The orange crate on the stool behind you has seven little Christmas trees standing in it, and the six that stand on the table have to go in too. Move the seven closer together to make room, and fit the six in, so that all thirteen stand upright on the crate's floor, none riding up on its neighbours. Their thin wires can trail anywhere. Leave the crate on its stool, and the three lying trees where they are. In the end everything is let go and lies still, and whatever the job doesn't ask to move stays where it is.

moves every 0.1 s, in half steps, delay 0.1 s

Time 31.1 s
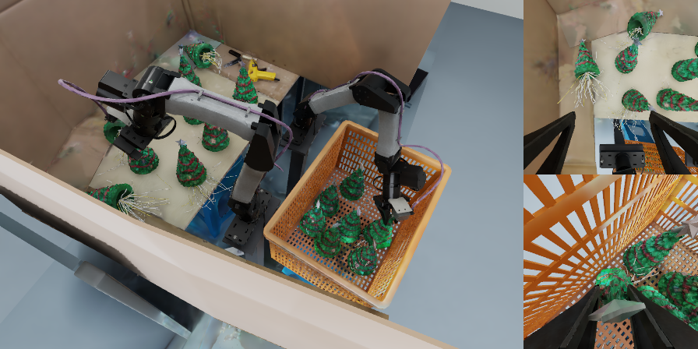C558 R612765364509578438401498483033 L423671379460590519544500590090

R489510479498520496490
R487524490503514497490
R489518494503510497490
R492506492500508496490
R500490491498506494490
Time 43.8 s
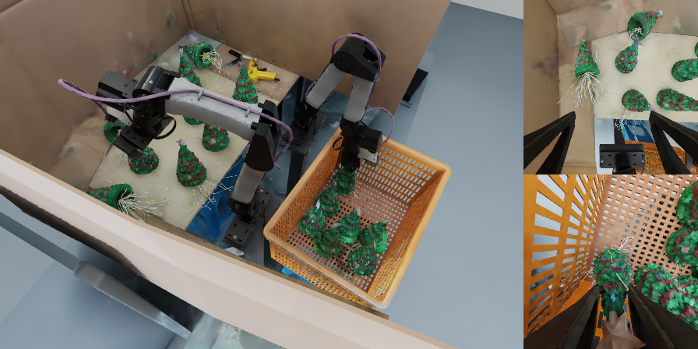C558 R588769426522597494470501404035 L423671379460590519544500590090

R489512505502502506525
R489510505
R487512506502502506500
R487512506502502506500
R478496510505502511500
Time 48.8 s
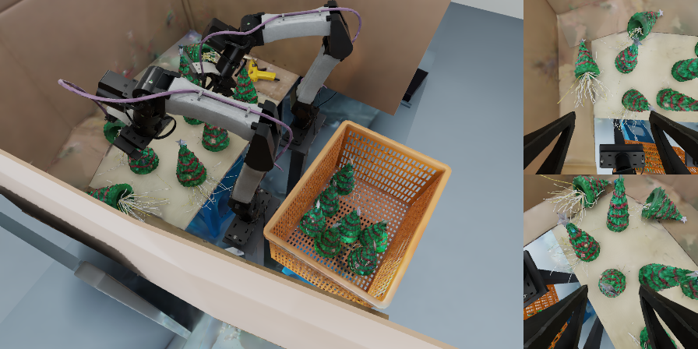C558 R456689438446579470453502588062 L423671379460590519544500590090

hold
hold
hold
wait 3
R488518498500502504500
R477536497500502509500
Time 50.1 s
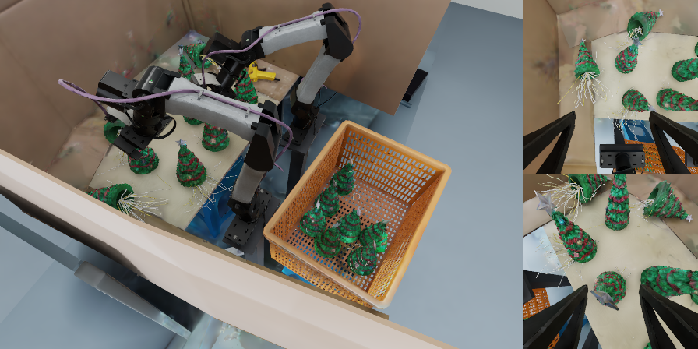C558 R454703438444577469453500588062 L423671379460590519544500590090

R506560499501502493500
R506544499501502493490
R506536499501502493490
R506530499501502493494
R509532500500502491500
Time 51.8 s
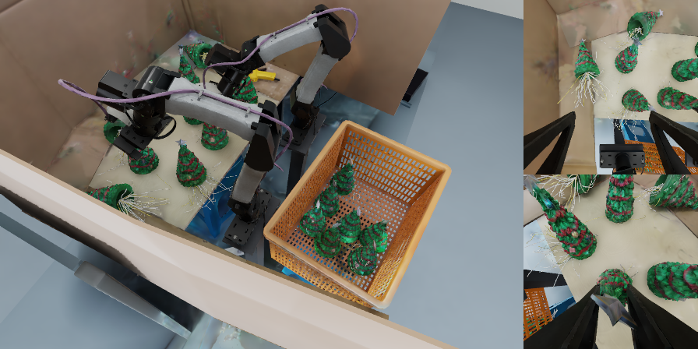C558 R455709438447579470454502589032 L423671379460590519544500590090

R513402501501500493490
R498380496497498503490
R489392494497498512490
R486410493496496515490
R491440493497496512490
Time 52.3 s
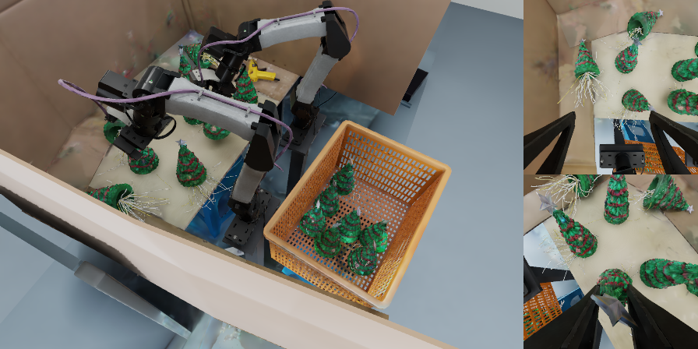C558 R456695439449582473455502589032 L423671379460590519544500590090

R492452492496496511490
R491456493496498511490
R488454492495498513490
R486450493496496515490
R485450491496496515490
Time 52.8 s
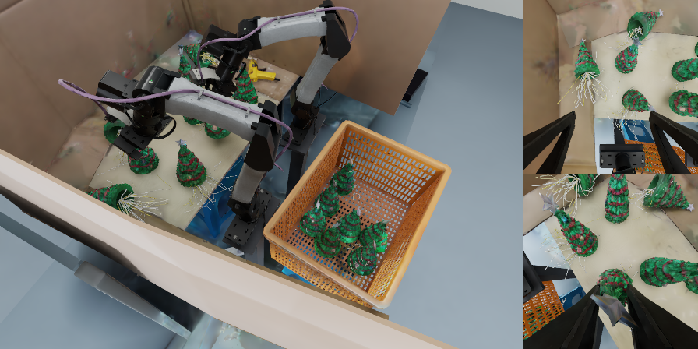C558 R457695439451583473455502589032 L423671379460590519544500590090

R486454493496496515490
R492470492496498511490
R499484494496498506490
R499488494496498506490
R498492496
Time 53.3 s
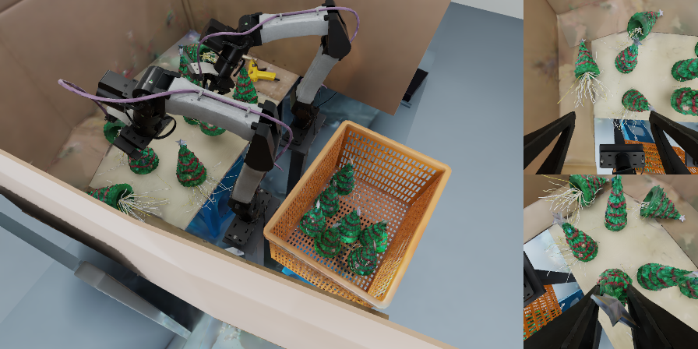C558 R455690438447580471454501589032 L423671379460590519544500590090

R497496497
R497498499
hold
hold
hold
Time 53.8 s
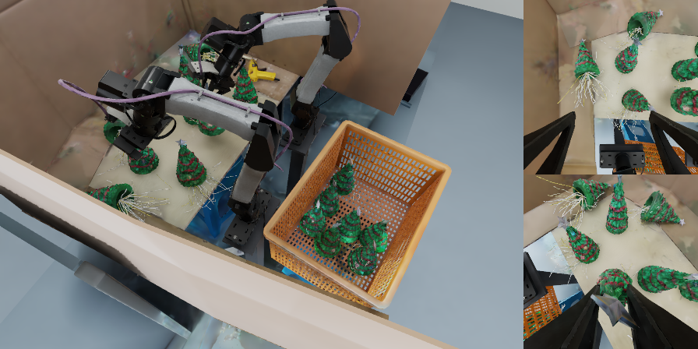C558 R455689438446579470454501589032 L423671379460590519544500590090

hold
R501504502
R501504502
R501504502
R519506488501496497490
R536506473500490496490
R562508456502484495490
R578510444501480493490
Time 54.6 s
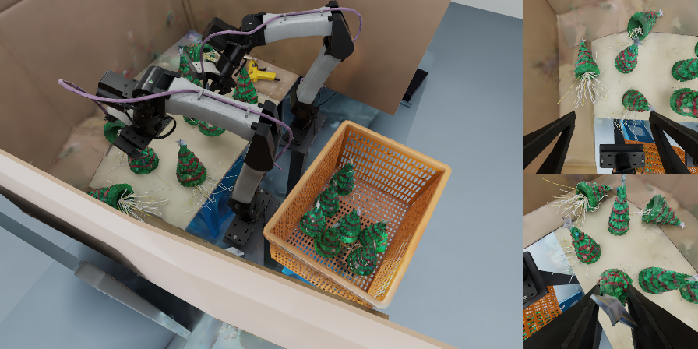C558 R458687434445577468450500587032 L423671379460590519544500590090

R603516431502472488490
R616518426503468488490
R628518418505460487490
R634518418507458486490
R633518421508454488490
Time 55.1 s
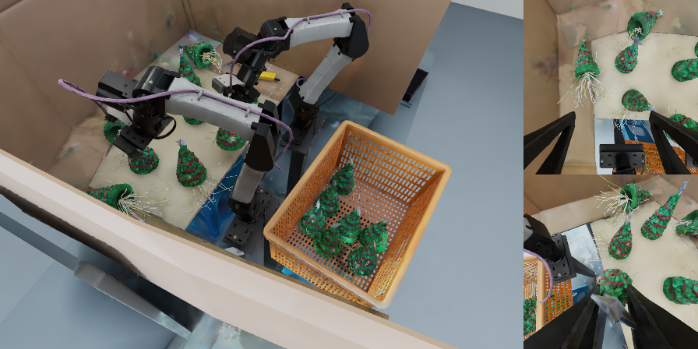C558 R480685415456576452427501568032 L423671379460590519544500590090

R630520422509452490490
R626520424509450492490
R623518421511448495490
R618516416510448498490
R612512412508450499490
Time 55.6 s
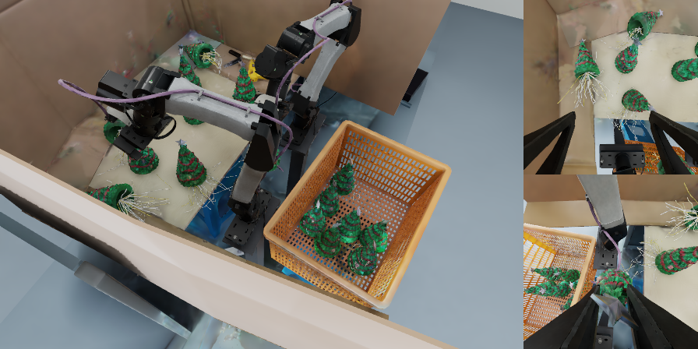C558 R510685395483576438404502528032 L423671379460590519544500590090

R603508401505454502490
R595498387500456504490
R589488372494462507490
R587482364488466507490
R586488361485470506490
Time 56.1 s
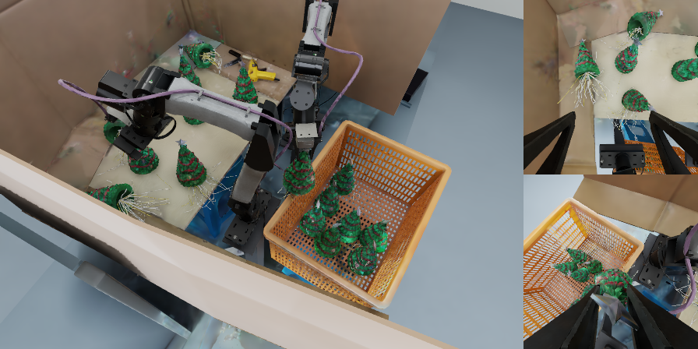C558 R535689375509580440401503490032 L423671379460590519544500590090

R585502359485472505490
R580528363486476504490
R579546366488478503490
R578562373489480505490
R579570374491480504490
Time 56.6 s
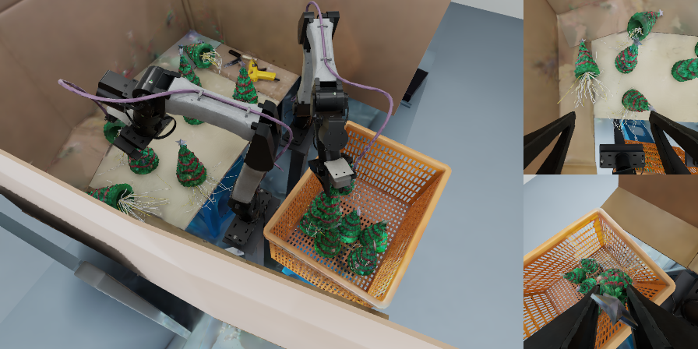C558 R553700351521579443405503469032 L423671379460590519544500590090

R578576379490482502490
R577580382490480502490
R576584393490480502490
R573588403490480502490
R568588416490482502490
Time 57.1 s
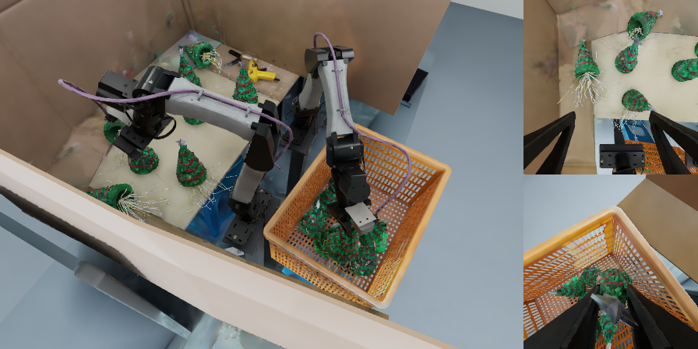C558 R568721332528580447410503458032 L423671379460590519544500590090

R563588423492484501490
R554586433492486501490
R548586440492486501490
R541586449492488501490
R537588455494490501490
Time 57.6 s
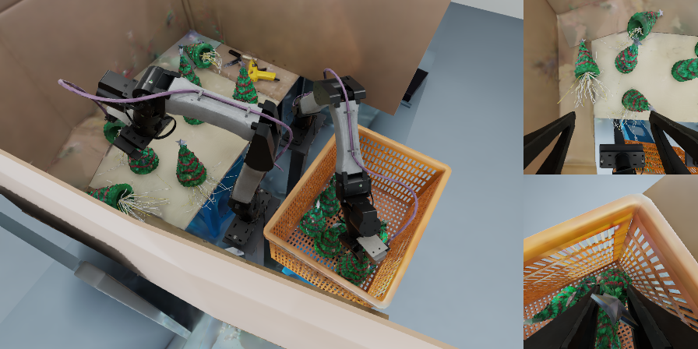C558 R578740322532580449413503450032 L423671379460590519544500590090

R529590466494492501490
R523590473494494501490
R515586480494494502490
R513582484496496502490
R510570487
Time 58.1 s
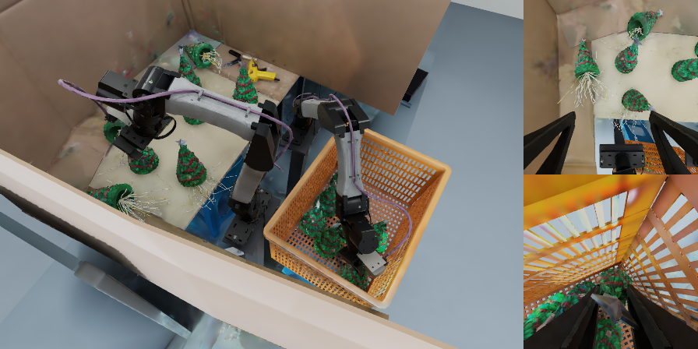C558 R581758319533580450415503448032 L423671379460590519544500590090

R510562489
R509552492
R510548493
R509536492
R510526489
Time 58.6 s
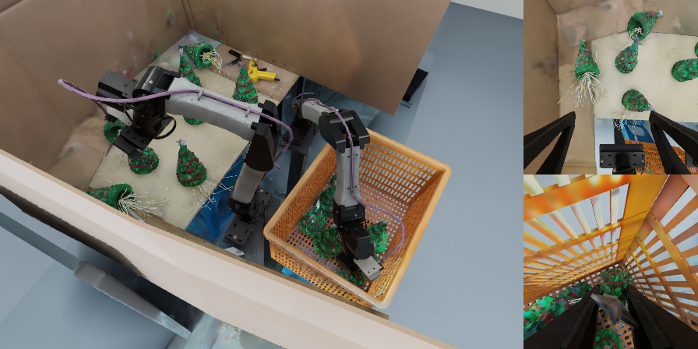C558 R581767319533580449415502447032 L423671379460590519544500590090

R510516489
R509512492
R507516497
R506518499
R506520499
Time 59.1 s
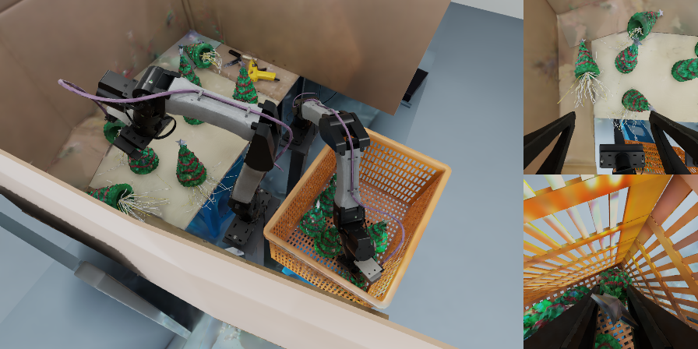C558 R582767317534579448415502447032 L423671379460590519544500590090

R506520499
R505518502
R502512504
R499508503
R497508503
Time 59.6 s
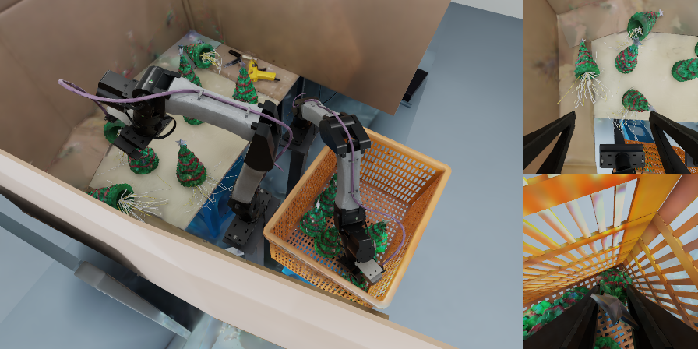C558 R583769317534579448416501446032 L423671379460590519544500590090

R497506503
R497506503
R497506503
R497506503
R497506503
R497506503
R497506503
R497506503
R497506503
R497506503
R497506503
R497506503
R497506503
R497506503
R497506503
R497506503503500501532
R497504503503500501532
R498504505503500501527
hold
R500492500
R500494500
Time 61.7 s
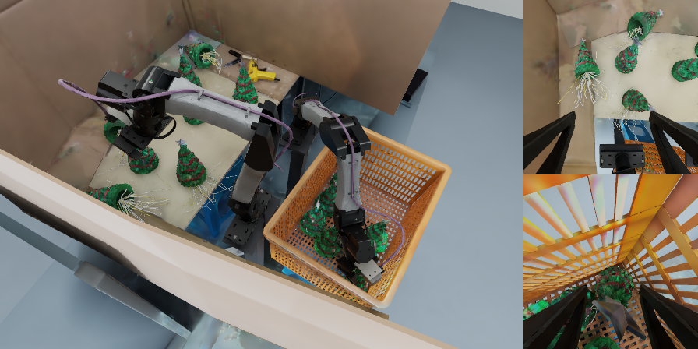C558 R583770317534579449416501446062 L423671379460590519544500590090

R498476505
R497456508504500500500
R495428509504502500500
R492400508502504499500
R483372507497510499500
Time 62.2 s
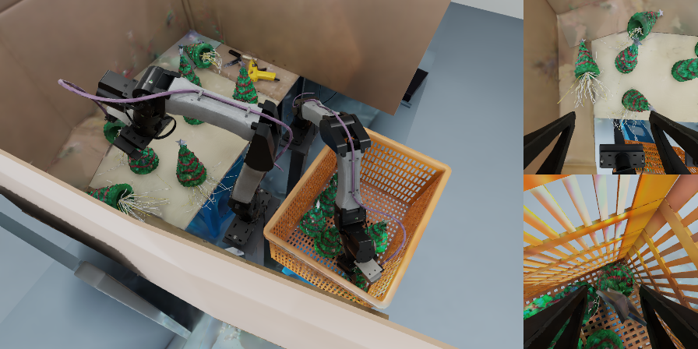C558 R582766319533582452416502446062 L423671379460590519544500590090

R472362512495516498500
R450378530497526497500
R434396544497534497500
R413412570499544498500
R393418585502552499500
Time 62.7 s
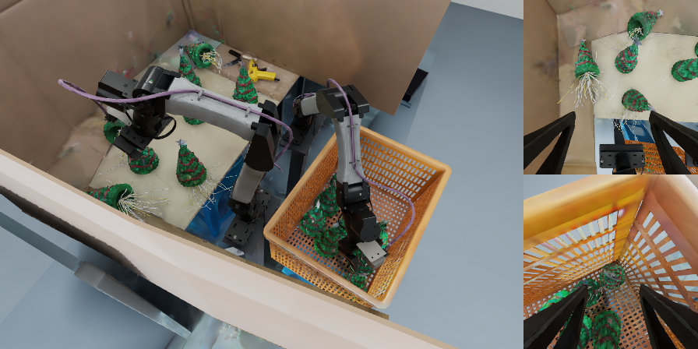C558 R577745324528580447411501454062 L423671379460590519544500590090

R383420598500558500500
R381420604497562499500
R379432613499564498500
R378446620502564499500
R376454626504564500500
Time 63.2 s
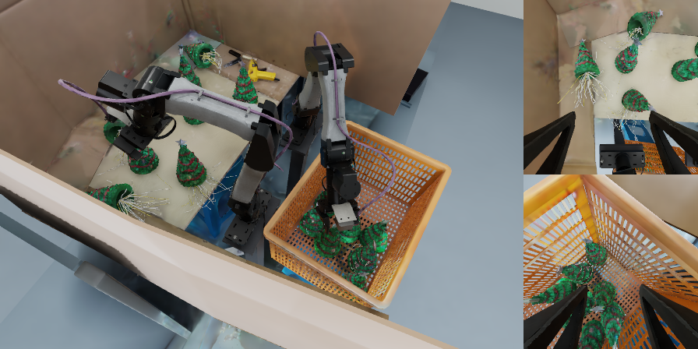C558 R554731348507581442401500489062 L423671379460590519544500590090

R376460632507566501500
R379462637507566501500
R381466643507568501500
R382470645509570500500
R383474647511572500500
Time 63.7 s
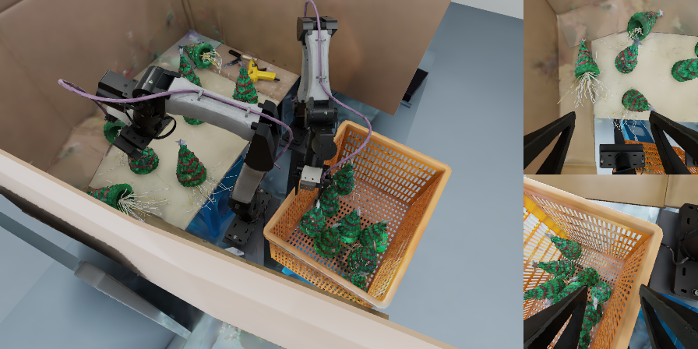C558 R531720372483581443404500529062 L423671379460590519544500590090

R383476642511576500500
R383480642511580500500
R385482637510582498500
R386480634510584498500
R391474626506586498500
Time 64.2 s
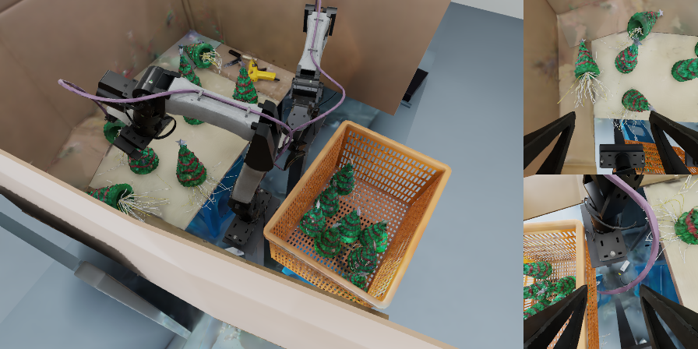C558 R506713396459582460430500572062 L423671379460590519544500590090

R394462613502586499500
R397454605498584501500
R399454605497584503500
R400458606499584503500
R401458608499584503500
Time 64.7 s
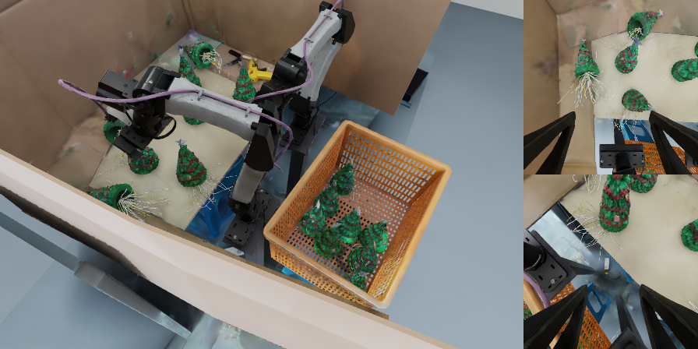C558 R487707415446583486475500597062 L423671379460590519544500590090

R399456609499584503500
R399454614500586504500
R398454618499586503500
R400456622501586502500
R402456625501582502500
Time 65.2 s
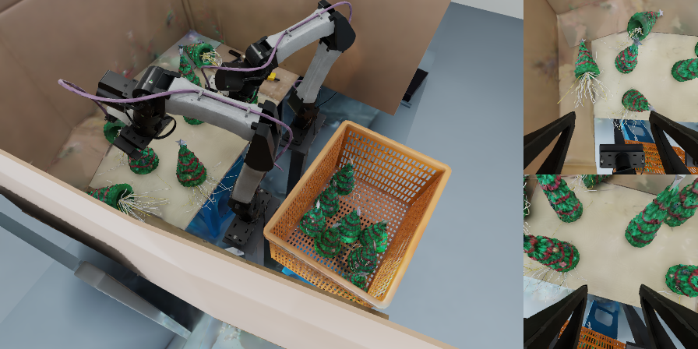C558 R464700437448584517531499595062 L423671379460590519544500590090

R406458626503580501500
R415460620503572501500
R423462614502566499500
R439466596502556499500
R451470584504548498500
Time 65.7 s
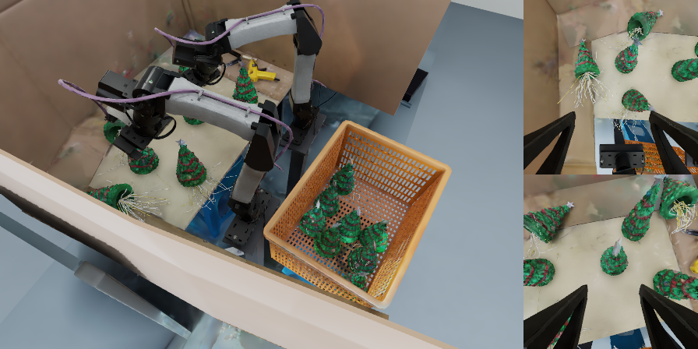C558 R440692461463584539573500568062 L423671379460590519544500590090

R468478562504534498500
R476482550504526500500
R493488534504518498500
R503490523504512498500
R510494518504510498500
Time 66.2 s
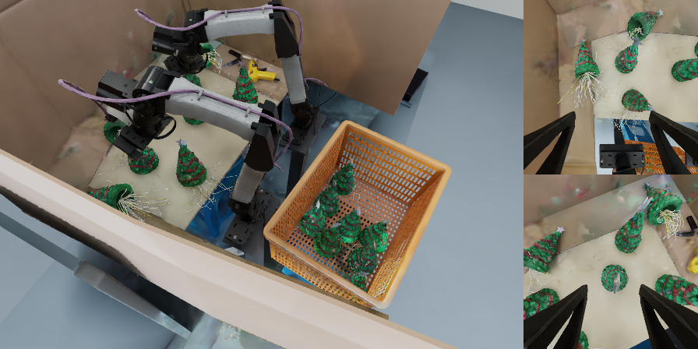C558 R432689468468584543582501558062 L423671379460590519544500590090

R511494515504508500500
R509494516504508500500
R507492517504506500500
R506494515504506500500
R504494509
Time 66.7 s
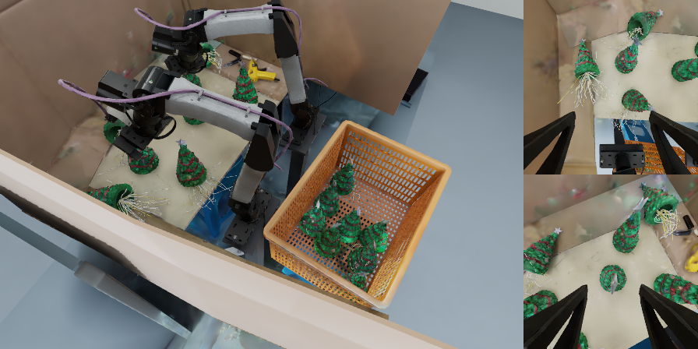C558 R434689470470584545583500556062 L423671379460590519544500590090

R502494504
R500496500
R499496498
hold
hold
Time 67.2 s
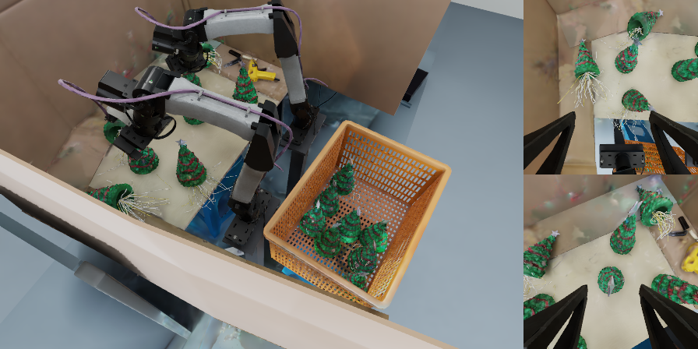C558 R434689470471584546584499554062 L423671379460590519544500590090

R490518498501498506500
R480538498498498512500
R481572497498498512500
R485588496500498509500
R490578498499498507500
R492564497499498507500
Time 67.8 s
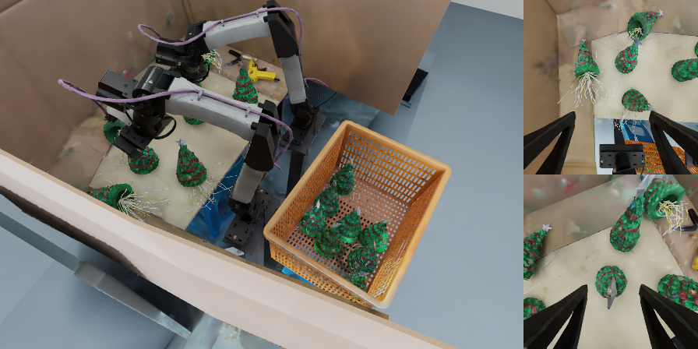C558 R434703471472584547584498554062 L423671379460590519544500590090

R495544498499498507500
R503538497499498503500
R501522497498498501489
R501512497498498501489
R501508497498498501494
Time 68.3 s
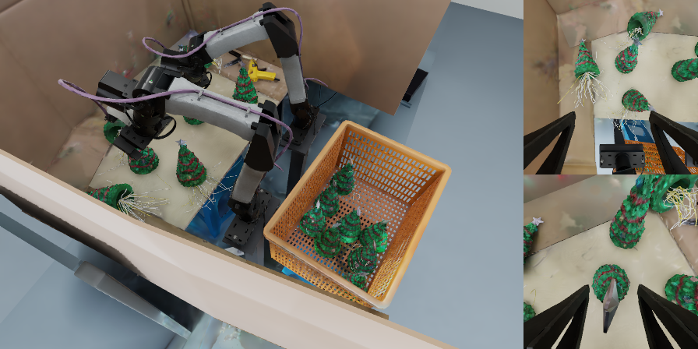C558 R434709471471583547584499554052 L423671379460590519544500590090

R501508497
R501508497
R501508497
R503508497500498500460
R503508497500498500460
R501504497498498501467
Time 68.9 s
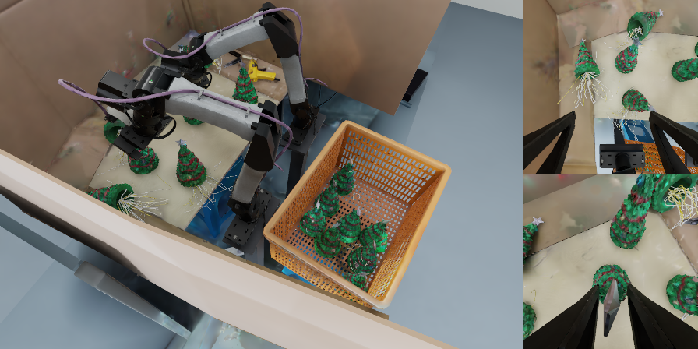C558 R434709471470583547584500554032 L423671379460590519544500590090

R501502497500498500471
R501502497499498498471
R501502497499500498471
R508490499500500496490
R515478500499500492490
R520446500500500489490
R520414500500500489490
R509390500500500496490
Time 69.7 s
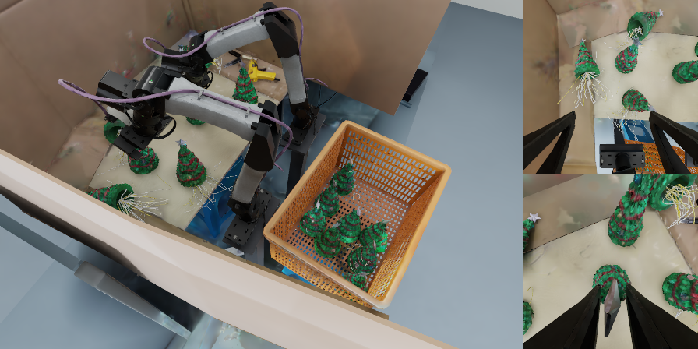C558 R436706470474585546583496555030 L423671379460590519544500590090

R496384502502500504490
R494408502502500506490
R493432503502500506490
R497460503
R497472503
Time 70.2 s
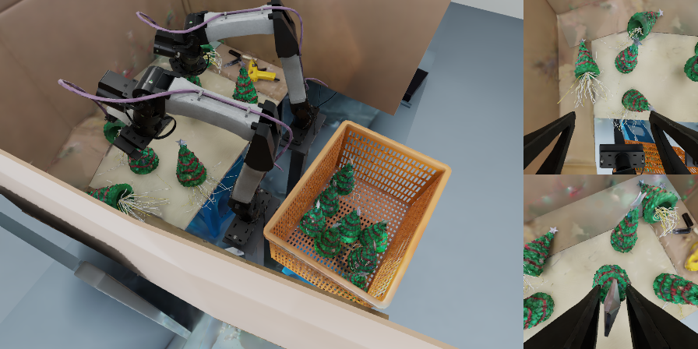C558 R434691470471584545583499555030 L423671379460590519544500590090

R496480502
R494480502
R491480504
R491478504
R490482502
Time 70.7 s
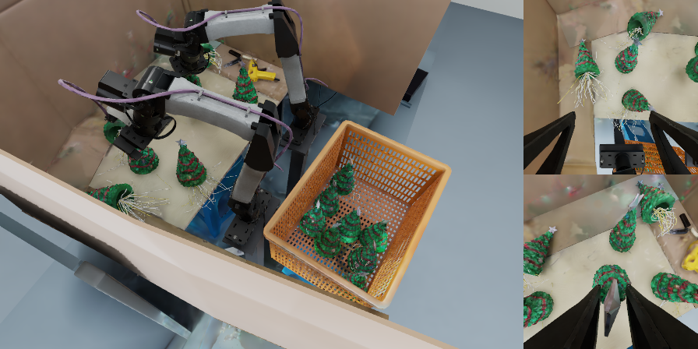C558 R435690470471584545583499555030 L423671379460590519544500590090

R494490502
hold
R502502504
R499502503
hold
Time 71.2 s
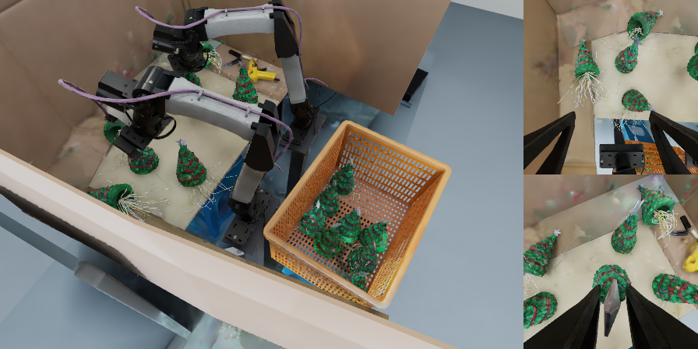C558 R434689470470584545583500555030 L423671379460590519544500590090

hold
R499496503
R499496503
R499496503
hold
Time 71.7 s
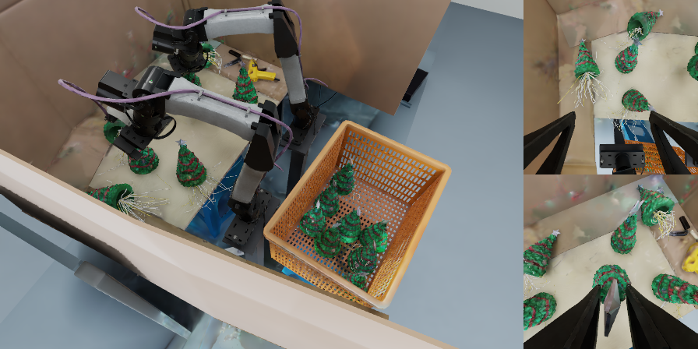C558 R434689470470584546583499555030 L423671379460590519544500590090

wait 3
R513498486499496503490
R527498473499490503490
R553498455499484503490
R573494438499478503490
R594486420500472504490
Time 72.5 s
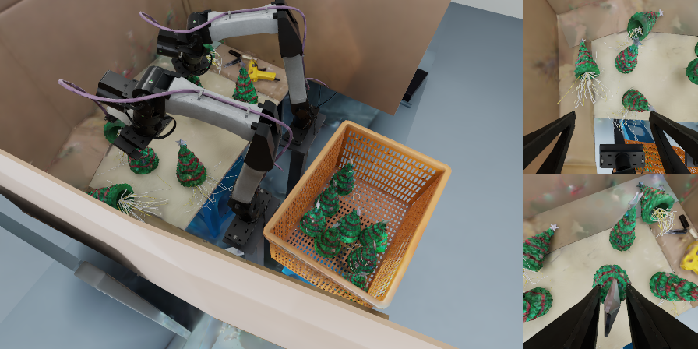C558 R440690465469584545580498560030 L423671379460590519544500590090

R605488411500466504490
R621494406499462503490
R627500406500458500490
R633504410499454498490
R637508413500452496490
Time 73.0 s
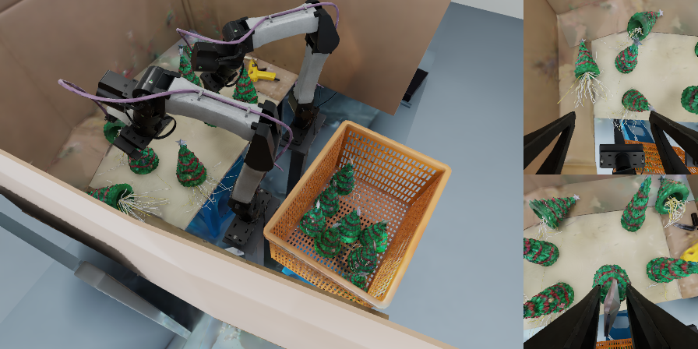C558 R462686444454583532558500582030 L423671379460590519544500590090

R638510416502450495490
R636512417502446495490
R633514419503442497490
R630516422503442497490
R626516417503442497490
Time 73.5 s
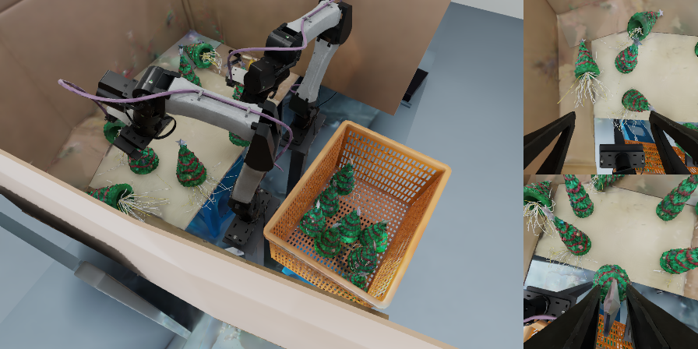C558 R489685421444583506514502599030 L423671379460590519544500590090

R620518415501444497490
R613518408501452497490
R602514399502460499490
R594510390502472499490
R591502382498478501490
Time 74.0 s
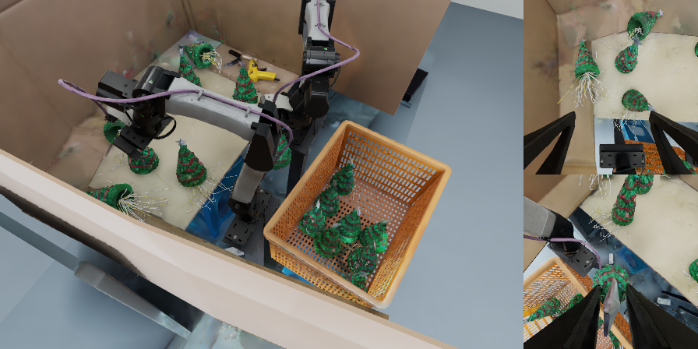C558 R511687401447584486474500597030 L423671379460590519544500590090

R590498380496482500490
R590500380496484500490
R587506384497488499490
R584510387497488499490
R571522397497490499490
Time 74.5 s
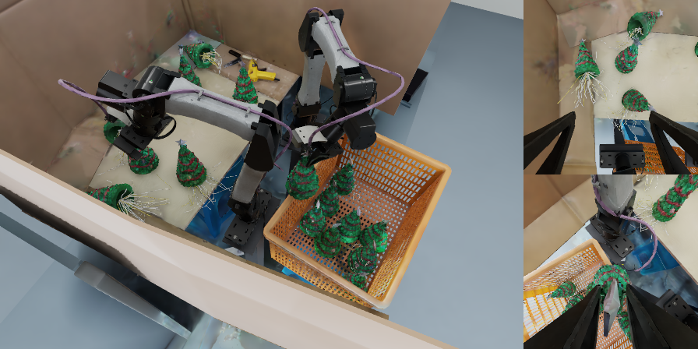C558 R533688371451584476457501590030 L423671379460590519544500590090

R560534407496490500490
R538558422496492500490
R525576428493490499490
R504608439494490501490
R489638450494490502490
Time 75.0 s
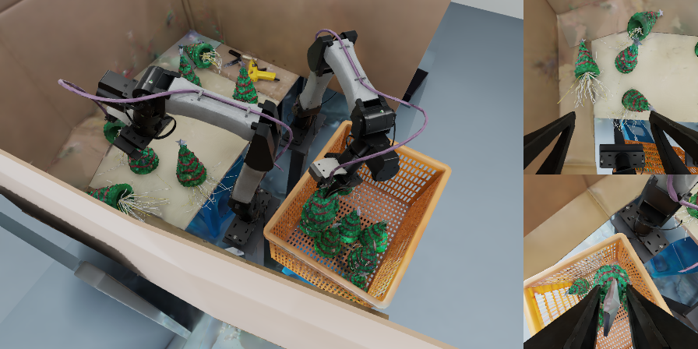C558 R542699354453583470451504587030 L423671379460590519544500590090

R480658463499490503490
R471660469499492503490
R474648470496492500490
R479640472493492499490
R485634476492492497490
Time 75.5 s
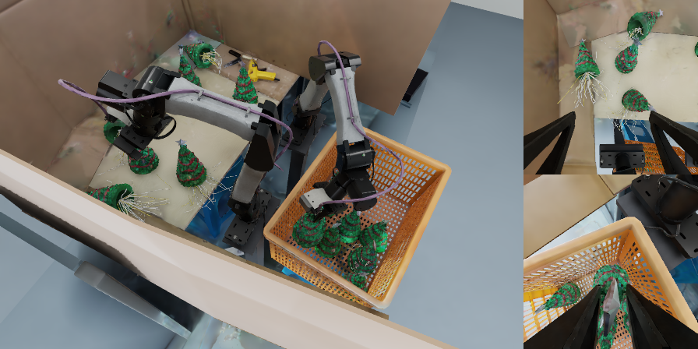C558 R537727351452583471448499585030 L423671379460590519544500590090

R488632481494494496490
R491626489496496495490
R494622496497496497490
R497608503498498496490
R498598510500498496490
